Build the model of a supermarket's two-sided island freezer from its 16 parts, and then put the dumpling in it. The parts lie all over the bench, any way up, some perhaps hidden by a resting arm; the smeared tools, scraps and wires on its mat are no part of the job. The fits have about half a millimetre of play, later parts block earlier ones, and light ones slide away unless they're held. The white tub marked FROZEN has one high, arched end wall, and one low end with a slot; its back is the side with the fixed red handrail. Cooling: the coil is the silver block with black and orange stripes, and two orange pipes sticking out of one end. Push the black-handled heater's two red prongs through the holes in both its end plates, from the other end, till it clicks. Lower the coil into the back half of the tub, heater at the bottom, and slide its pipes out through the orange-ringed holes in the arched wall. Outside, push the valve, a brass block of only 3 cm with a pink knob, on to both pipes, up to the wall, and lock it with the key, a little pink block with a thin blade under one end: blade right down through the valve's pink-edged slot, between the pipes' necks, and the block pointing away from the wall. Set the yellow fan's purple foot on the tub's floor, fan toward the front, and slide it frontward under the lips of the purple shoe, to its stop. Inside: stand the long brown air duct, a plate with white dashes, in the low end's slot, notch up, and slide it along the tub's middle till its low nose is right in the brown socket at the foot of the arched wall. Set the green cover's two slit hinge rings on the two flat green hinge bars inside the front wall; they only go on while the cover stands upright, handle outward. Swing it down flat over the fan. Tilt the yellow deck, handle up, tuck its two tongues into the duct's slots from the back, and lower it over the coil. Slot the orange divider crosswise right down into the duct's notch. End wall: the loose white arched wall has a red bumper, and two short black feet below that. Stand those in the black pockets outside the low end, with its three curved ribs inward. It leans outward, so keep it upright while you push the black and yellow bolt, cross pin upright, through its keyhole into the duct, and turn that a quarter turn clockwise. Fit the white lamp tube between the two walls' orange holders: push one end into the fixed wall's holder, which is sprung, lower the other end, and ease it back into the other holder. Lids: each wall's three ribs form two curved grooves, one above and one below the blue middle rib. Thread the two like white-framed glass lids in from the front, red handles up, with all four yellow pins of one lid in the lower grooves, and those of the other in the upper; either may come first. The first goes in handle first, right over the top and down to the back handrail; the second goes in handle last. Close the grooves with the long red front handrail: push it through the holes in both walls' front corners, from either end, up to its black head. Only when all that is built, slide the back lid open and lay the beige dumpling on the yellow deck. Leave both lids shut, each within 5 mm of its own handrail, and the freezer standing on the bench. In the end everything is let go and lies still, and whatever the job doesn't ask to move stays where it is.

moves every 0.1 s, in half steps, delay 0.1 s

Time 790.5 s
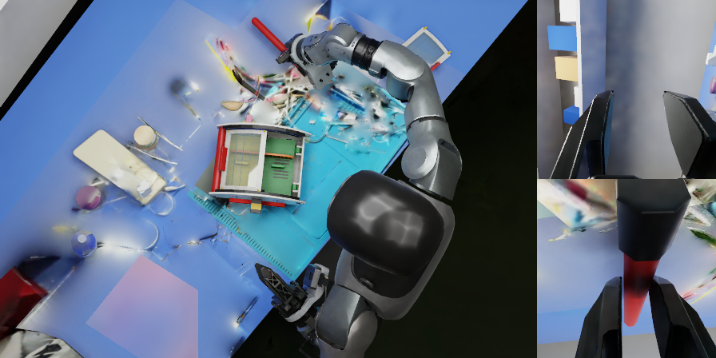C580 R518793380471588537420499440016e568736342 L501763263434470569478595520034e534746196

L513506498500502493500
L513506498500500493500
L513506498499500491500
L512506497500500493500
L511504498500502493500
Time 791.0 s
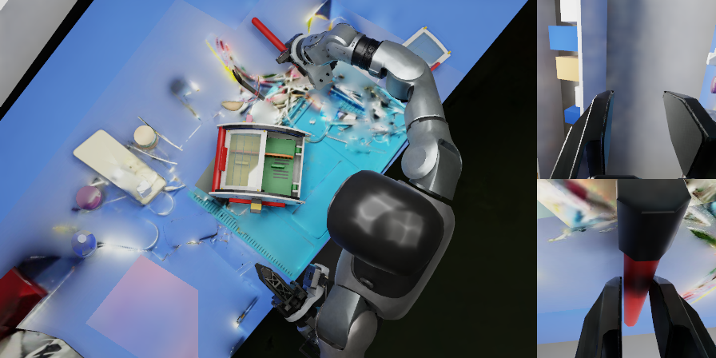C580 R518793380471588537420499440016e568736342 L501763263434469568477595520034e534746196

L512504499500502493500
R495498496498500504490e502500499 L513506498499502491500
R477486484496496512490e506498501 L513506498499500491500
R455468465489492524490e511494502 L512506499500500493500
